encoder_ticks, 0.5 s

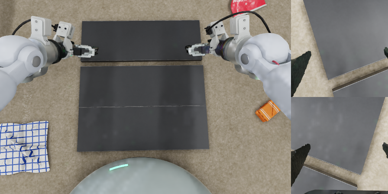R joints -34 55 -20 57 54 -28 -6, 583 -272 72, 50 25 -83, 24 -96 -15, 101. L joints 23 -63 36 -52 -61 28 3, 613 144 73, 46 -32 -83, -38 -91 15, 101. Camera 287 -38 732, 17 -3 -99, -9 -100 2
1660,2669,1821,2693,2668,1727,1977,101,2310,1336,2456,1455,1353,2363,2083,101

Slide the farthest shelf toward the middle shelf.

1661,2669,1820,2691,2667,1727,1979,101,2310,1335,2456,1459,1354,2362,2079,101
